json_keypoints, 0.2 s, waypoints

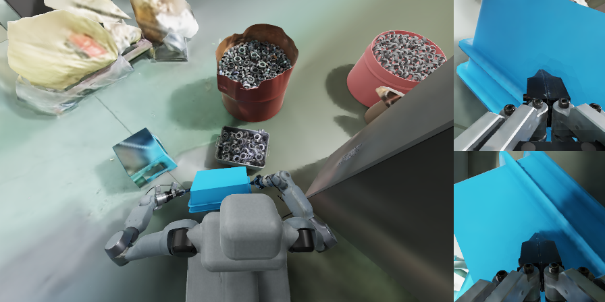R 342 -107 182, 13 54 -83, -94 -20 -28, 0. L 312 293 182, 37 -82 -44, -31 -56 77, 0. Camera -2 55 1550, 40 0 -92, -2 -100 0
{"right": {"points": [325.8, -172.0, 282.2, 351.0, -105.1, 185.3, 332.3, -109.2, 179.6]}, "left": {"points": [268.5, 390.9, 235.0, 309.3, 287.1, 189.6, 315.6, 298.2, 174.2]}}

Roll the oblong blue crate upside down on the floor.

{"right": {"points": [322.8, -158.1, 288.2, 347.6, -87.3, 194.0, 328.9, -91.5, 188.1]}, "left": {"points": [268.4, 377.1, 240.9, 307.8, 270.7, 200.4, 314.4, 281.1, 184.6]}}
